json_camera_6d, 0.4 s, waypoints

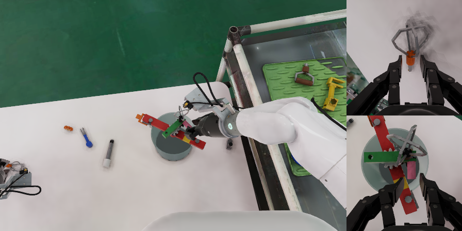R 61 32 893, -35 6 93, 74 -59 32, 26. L -615 188 1026, -29 -13 95, -9 99 11, 28. Camera 1037, 0 -40 -92
{"right": {"position": [0.061, 0.032, 0.893], "rotation": [-0.573, -0.802, -0.168, 0.740, -0.594, 0.316], "gripper": 0.026}, "left": {"position": [-0.615, 0.188, 1.026], "rotation": [0.953, 0.051, 0.298, -0.086, 0.991, 0.106], "gripper": 0.028}}

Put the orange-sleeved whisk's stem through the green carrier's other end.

{"right": {"position": [0.061, 0.033, 0.893], "rotation": [-0.571, -0.804, -0.168, 0.741, -0.593, 0.315], "gripper": 0.026}, "left": {"position": [-0.613, 0.187, 1.027], "rotation": [0.954, 0.065, 0.292, -0.097, 0.990, 0.098], "gripper": 0.000}}
